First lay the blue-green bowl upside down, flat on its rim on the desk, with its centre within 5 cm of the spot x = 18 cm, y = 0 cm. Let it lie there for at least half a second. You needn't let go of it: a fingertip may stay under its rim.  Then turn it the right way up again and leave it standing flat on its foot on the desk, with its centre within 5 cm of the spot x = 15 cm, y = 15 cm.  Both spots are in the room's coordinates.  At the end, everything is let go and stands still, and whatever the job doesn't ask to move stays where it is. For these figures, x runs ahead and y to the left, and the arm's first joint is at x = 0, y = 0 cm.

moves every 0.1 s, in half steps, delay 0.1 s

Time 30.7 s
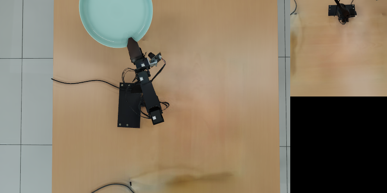C587 R483650291470535588516593468005

R480540467467478486496
R482540467467478484496
R484542467467478484496
R486544467469478482496
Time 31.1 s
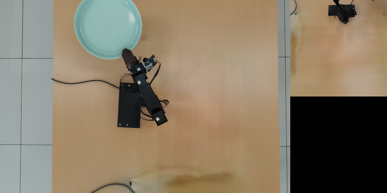C587 R479657284461557573530582452005

R488546467469478480496
R492548466467478478496
R496556466466480476496
R498560466466482474496
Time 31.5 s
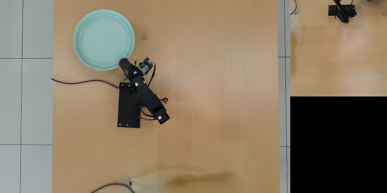C587 R476665278460574554546567442005

R500558474473486478496
R503554484479492483496
R505548488485496487496
R507544488485496487496
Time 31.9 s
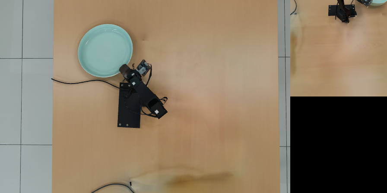C587 R476674275464583543555556438005

R509538485483496485496
R509532483483496485496
R511528481483496487514
R513524479483496485512
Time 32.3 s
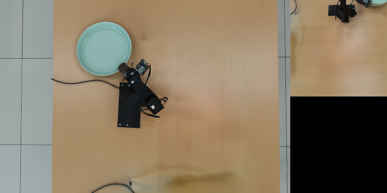C587 R475677277463581545554559440005

R511520481483496487510
R509516485487496489500
R509516485487496489500
R509516483487496489500
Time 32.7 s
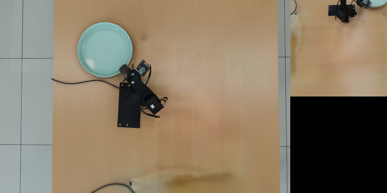C587 R475678275465583543556555438016

R505510490492498493500
R507496490494498494500
R509482487494498494500
R509466489498500498507
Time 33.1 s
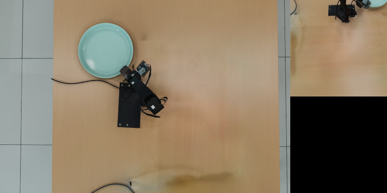C587 R476678274467587538558550436016

R506454494502500502507
R504442496504500504523
R502434496504500504520
R500458500504500506515
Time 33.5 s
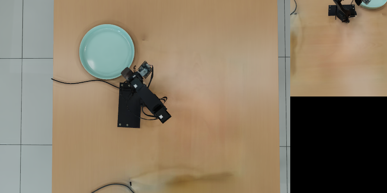C587 R478669271469589535560546435029

R498486502504500504507
hold
hold
hold
